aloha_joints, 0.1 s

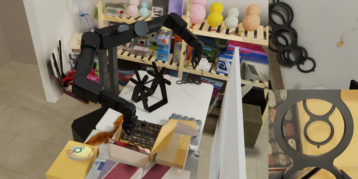R joints -65 38 85 -71 -76 -3 72, 627 -255 116, 2 2 -100, 50 -86 -1, 50. L joints 28 -88 -49 87 104 23 -66, 410 577 198, 2 -8 -100, 47 -88 8, 77. Torso joints 80. Base. Camera 1570 -962 1233, -65 51 -56, 62 79 0
[0.493, -1.534, -0.861, 1.521, 1.816, 0.405, -1.152, 0.77, -1.127, 0.667, 1.476, -1.233, -1.321, -0.055, 1.262, 0.50, 0.080, 0.000, 0.000, 0.000]

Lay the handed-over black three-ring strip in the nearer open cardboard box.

[0.451, -1.456, -0.911, 1.447, 1.756, 0.475, -1.104, 0.78, -1.074, 0.617, 1.503, -1.106, -1.308, 0.007, 1.183, 0.40, 0.080, 0.000, 0.000, -0.001]
